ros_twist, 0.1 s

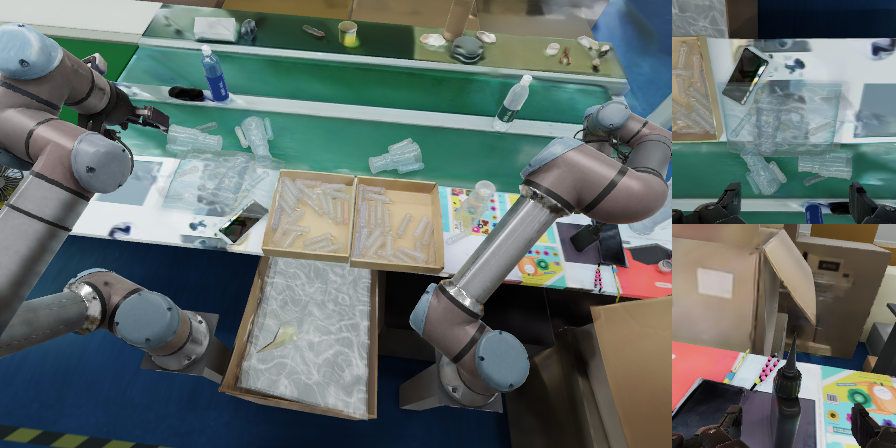R 482 -763 106, -83 -5 -56, -12 99 9, 87. L 370 439 421, 46 -1 -89, 1 100 -1, 87. Camera -171 -30 1003, 51 3 -86, 11 -99 2

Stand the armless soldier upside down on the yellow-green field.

right_twist: {linear: {x: 0.002, y: 0.012, z: -0.001}, angular: {x: 0.01, y: 0.01, z: -0.03}}
right_gripper: {position: 0.088}
left_twist: {linear: {x: 0.000, y: 0.000, z: 0.000}, angular: {x: 0.00, y: 0.00, z: 0.00}}
left_gripper: {position: 0.087}
